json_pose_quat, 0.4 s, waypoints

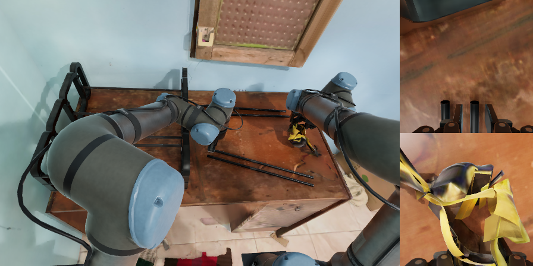R 574 -560 59, 4 11 -99, 30 95 12, 46. L 490 -159 27, 0 1 -100, 95 -32 0, 27. Camera 4 8 856, 56 -12 -82, -7 -99 10
{"right": {"position": [0.574, -0.560, 0.059], "rotation": [0.011, 0.153, 0.986, 0.059], "gripper": 0.046}, "left": {"position": [0.490, -0.159, 0.027], "rotation": [0.003, -0.811, -0.585, -0.001], "gripper": 0.027}}

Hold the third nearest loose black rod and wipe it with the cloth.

{"right": {"gripper": 0.007}, "left": {"position": [0.554, -0.160, 0.064], "rotation": [0.001, -0.784, -0.620, -0.003]}}
